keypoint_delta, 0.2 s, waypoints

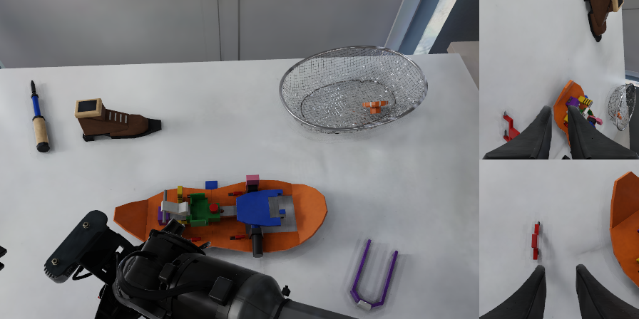R -146 524 156, -38 89 25, 50 -3 86, 26. L -309 473 169, 34 67 66, 31 -74 60, 15. Camera 643, 0 83 56, 100 0 0

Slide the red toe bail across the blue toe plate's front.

R474528478491494509490497499 L500498500501496503498503498
